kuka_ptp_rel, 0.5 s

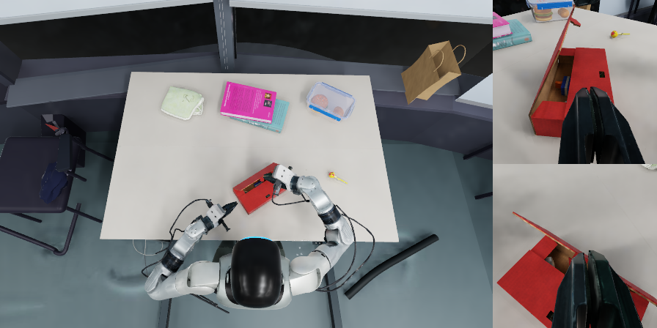R joints -52 -54 22 -10 48 45 43, 327 -46 174, 31 82 -48, 93 -36 -1, 0. L joints 11 54 -4 -44 -44 14 -18, 232 66 135, 61 -77 -19, -78 -62 1, 0. Camera 57 32 1079, 33 -1 -94, 2 -100 1

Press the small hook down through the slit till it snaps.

R: PTP_REL {A1 -6.36, A2 5.71, A3 4.76, A4 14.32, A5 -6.34, A6 -5.96, A7 5.25}
